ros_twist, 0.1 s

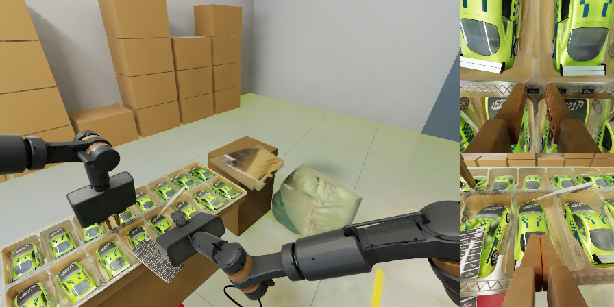R 732 154 38, 68 56 -48, 64 -77 1, 0. L 748 333 36, 11 11 -99, 70 -71 -1, 15. Base. Camera 298 1 519, 87 -1 -49, -1 -100 0

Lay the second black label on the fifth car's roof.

right_twist: {linear: {x: 0.000, y: 0.000, z: 0.000}, angular: {x: 0.00, y: 0.00, z: 0.00}}
right_gripper: {position: 0.000}
left_twist: {linear: {x: -0.009, y: -0.018, z: -0.013}, angular: {x: -0.02, y: 0.00, z: -0.04}}
left_gripper: {position: 0.016}
cmd_vel: {linear: {x: 0.000, y: 0.000}, angular: {z: 0.00}}
